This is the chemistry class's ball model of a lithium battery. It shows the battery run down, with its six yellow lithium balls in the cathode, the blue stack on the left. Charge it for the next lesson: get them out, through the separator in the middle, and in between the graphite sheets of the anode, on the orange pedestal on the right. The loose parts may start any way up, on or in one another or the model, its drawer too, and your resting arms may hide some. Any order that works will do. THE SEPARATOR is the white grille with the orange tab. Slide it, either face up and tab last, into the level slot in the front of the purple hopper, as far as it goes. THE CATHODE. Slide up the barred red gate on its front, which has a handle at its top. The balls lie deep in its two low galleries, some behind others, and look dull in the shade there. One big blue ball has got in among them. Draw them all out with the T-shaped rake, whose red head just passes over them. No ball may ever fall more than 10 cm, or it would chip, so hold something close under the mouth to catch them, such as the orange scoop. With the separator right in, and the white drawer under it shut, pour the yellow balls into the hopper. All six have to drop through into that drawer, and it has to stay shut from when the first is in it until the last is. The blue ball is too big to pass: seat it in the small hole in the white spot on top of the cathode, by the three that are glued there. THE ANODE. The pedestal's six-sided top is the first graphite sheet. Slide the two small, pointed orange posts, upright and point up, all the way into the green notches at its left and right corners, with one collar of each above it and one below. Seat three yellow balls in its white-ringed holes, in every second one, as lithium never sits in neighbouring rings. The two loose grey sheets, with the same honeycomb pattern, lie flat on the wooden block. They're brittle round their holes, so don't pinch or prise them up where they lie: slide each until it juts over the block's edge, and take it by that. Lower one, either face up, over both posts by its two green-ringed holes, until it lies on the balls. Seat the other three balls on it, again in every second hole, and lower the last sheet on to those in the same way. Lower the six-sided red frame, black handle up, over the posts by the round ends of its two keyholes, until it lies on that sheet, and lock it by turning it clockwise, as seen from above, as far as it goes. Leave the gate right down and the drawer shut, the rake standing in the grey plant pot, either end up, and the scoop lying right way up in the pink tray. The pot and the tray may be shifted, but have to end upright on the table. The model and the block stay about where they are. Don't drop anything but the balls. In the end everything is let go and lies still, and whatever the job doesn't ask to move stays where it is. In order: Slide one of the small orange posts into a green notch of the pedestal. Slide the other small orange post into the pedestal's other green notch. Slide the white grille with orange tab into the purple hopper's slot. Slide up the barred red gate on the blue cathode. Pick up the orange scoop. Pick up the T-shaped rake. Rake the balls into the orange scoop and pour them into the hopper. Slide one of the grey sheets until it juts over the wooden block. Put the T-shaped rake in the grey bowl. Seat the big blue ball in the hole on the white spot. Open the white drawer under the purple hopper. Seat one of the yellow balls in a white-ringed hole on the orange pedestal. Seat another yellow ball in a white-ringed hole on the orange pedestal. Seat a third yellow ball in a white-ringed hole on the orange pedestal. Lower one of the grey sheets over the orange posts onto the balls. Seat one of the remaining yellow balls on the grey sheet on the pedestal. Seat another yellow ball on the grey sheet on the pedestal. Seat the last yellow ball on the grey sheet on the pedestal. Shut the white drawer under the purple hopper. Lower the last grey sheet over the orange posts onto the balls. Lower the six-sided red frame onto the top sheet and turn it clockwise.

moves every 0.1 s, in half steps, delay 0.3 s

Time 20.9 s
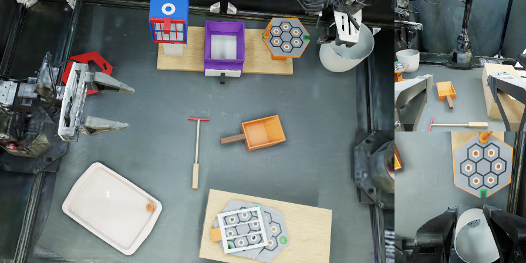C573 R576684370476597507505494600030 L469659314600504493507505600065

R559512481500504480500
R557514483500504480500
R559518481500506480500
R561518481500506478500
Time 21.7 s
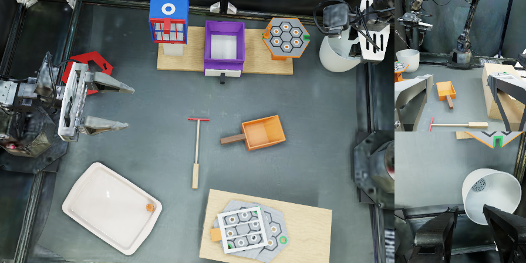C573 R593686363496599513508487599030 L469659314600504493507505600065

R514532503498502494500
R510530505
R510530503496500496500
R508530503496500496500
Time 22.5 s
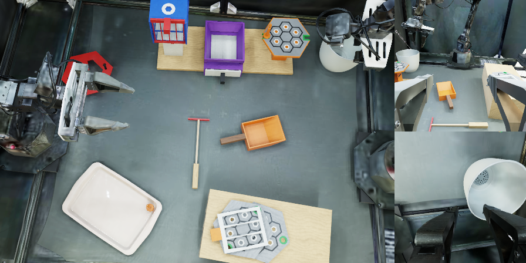C573 R597690362500599514509486599030 L469659314600504493507505600065

R510516503
R508514501
R506512501
R506510501
R506508501
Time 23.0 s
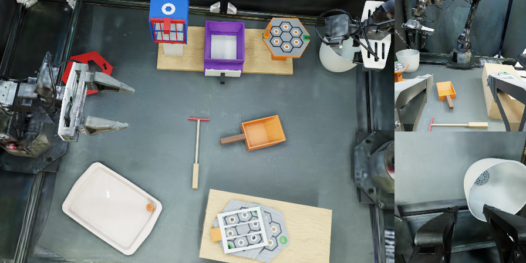C573 R597691362500599514509486599030 L469659314600504493507505600065

R504504500
hold
hold
hold
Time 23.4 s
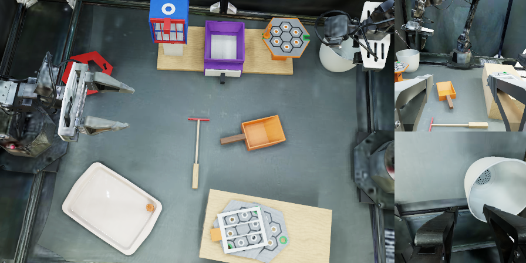C573 R598693363501599513508487599030 L469659314600504493507505600065

hold
R500520502
R502536502
R500532502
R502528502
R502526502
R502524502
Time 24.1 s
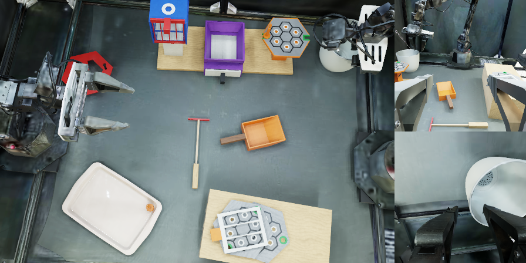C573 R599697363502599512508488599030 L469659314600504493507505600065

R500522502
R500516502
R500514502
R502514502
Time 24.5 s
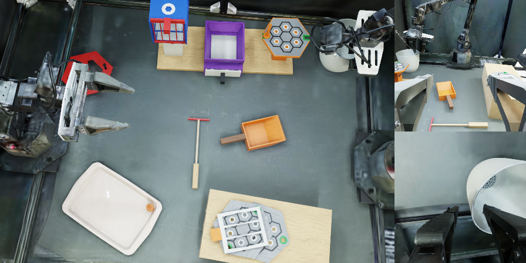C573 R599701363501599512508488599030 L469659314600504493507505600065

R502516500
R500514502
R500508502
hold
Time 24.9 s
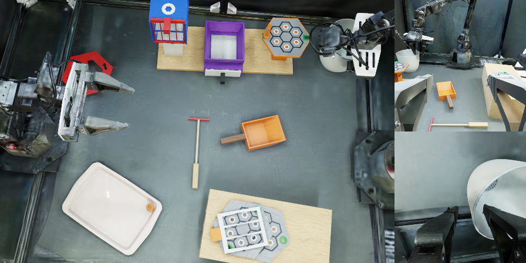C573 R599704363501599512508488599030 L469659314600504493507505600065

R500500500500502500470
R500500500500502500470
R500500500500500500484
hold
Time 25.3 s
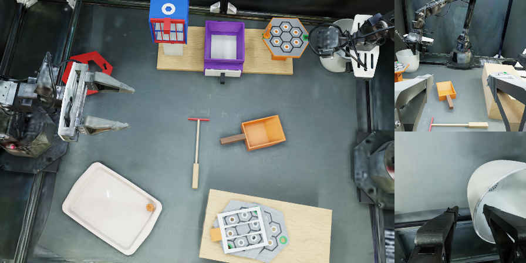C573 R599705363501599512508488599024 L469659314600504493507505600065

hold
hold
hold
hold
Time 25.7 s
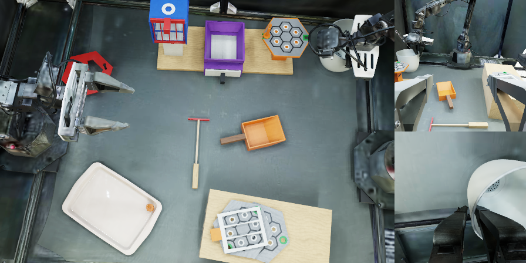C573 R599705363502599512508488599005 L469659314600504493507505600065

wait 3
R499484492
R497470486
R487472461
R475482440
R480492449
R481496445
R483498435
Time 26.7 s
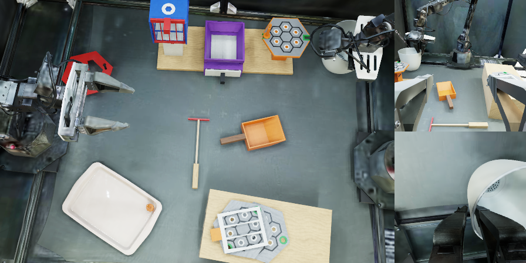C573 R598702358502599512509488599005 L469659314600504493507505600065

R481498445
R479498442
R480498433
R483500443
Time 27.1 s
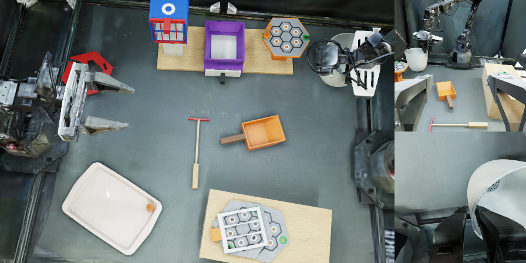C573 R595702349501599512509488599005 L469659314600504493507505600065

R481500441
R483500435
R483500445
R483500443
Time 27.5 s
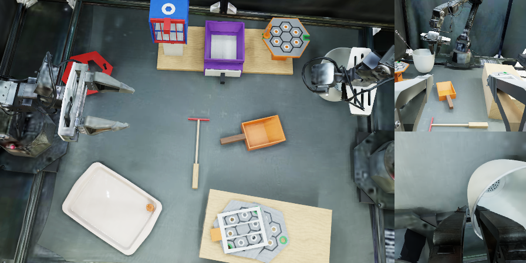C573 R592701339501599512509488599005 L469659314600504493507505600065

R483502435
R483502445
R481500441
R485500441
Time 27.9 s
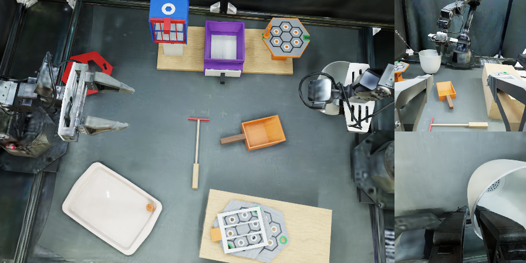C573 R589701328501599512510488599005 L469659314600504493507505600065

R483500445
R486500453
R489500463
R491502465
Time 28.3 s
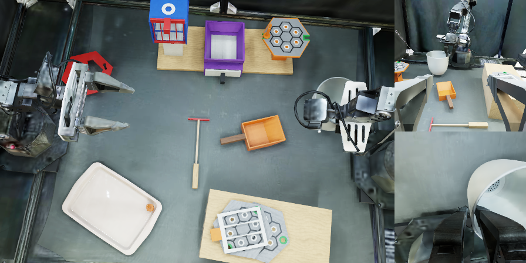C573 R585701316500599512509488599005 L469659314600504493507505600065

R492502471
R494502480
R495506486
R495510490
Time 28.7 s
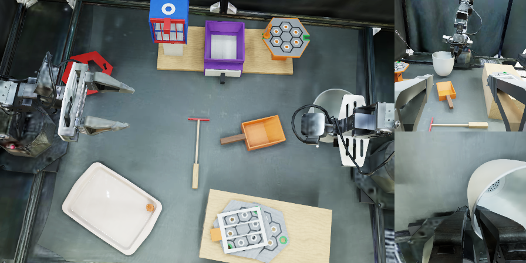C573 R584702311500599512509488599005 L469659314600504493507505600065

R495510490
R498512494
R498516498
R500518500
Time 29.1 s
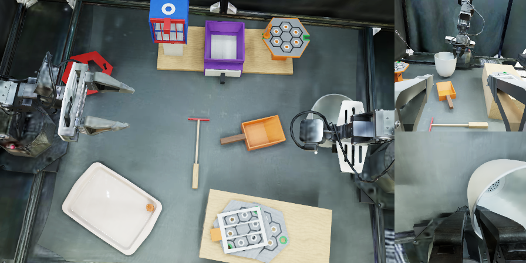C573 R583702308500599512509488599005 L469659314600504493507505600065

R498510502
R498504500
R500504500502500498526
R500502502502500498526
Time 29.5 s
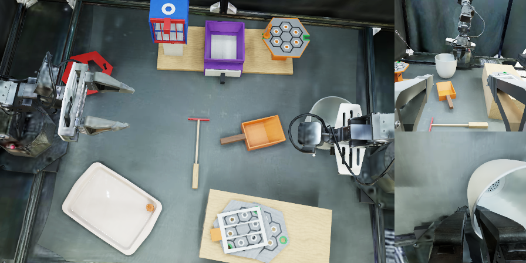C573 R583704308500599512509488599005 L469659314600504493507505600065

R500502500502500498519
hold
hold
hold
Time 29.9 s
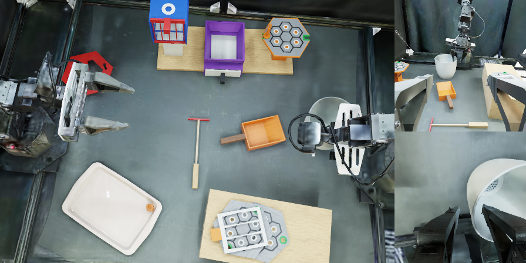C573 R583705308500599512509488599030 L469659314600504493507505600065

hold
hold
hold
hold
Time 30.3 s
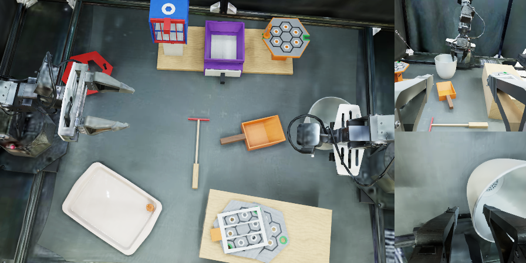C573 R583705308501599513509487599030 L469659314600504493507505600065

hold
R498478496
R500456494
R481438488498498504500
R466432483499498506500
R442450477499500510500
R426470474499498512500
R417484473497498512500
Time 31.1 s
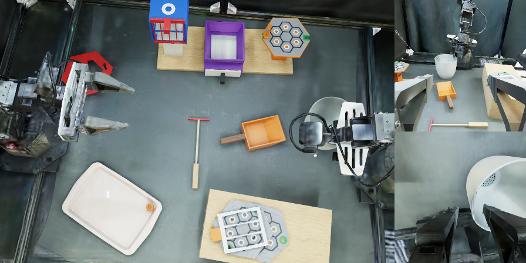C573 R582698306502599513508487599030 L469659314600504493507505600065

R440488481499498510500
R440490481499500512500
R428488478499500514500
R414486475497500516500
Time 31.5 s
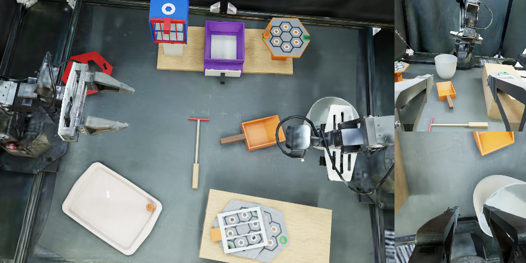C573 R570694302496599512508489599030 L469659314600504493507505600065

R436488479499498512500
R436488479499498512500
R426484476499498514500
R415484473497498514500
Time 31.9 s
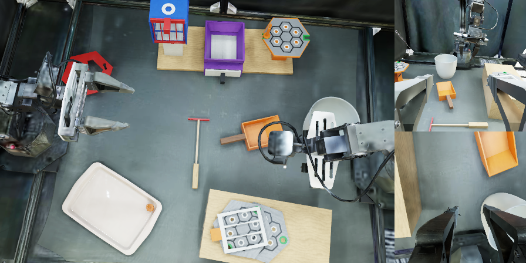C573 R560693298491599511509490599030 L469659314600504493507505600065

R436486481499500512500
R434488481499500514500
R426488478497500514500
R415488473497498516500
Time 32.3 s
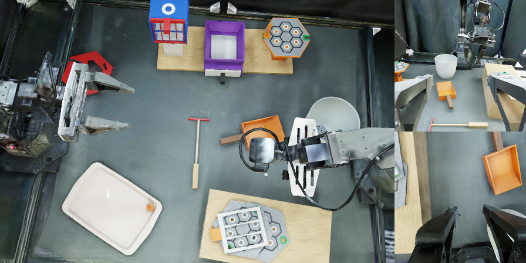C573 R549692294486598510509491599030 L469659314600504493507505600065

R436486481499498514500
R434490479499498514495
R426494476499498514495
R413496473497498516500
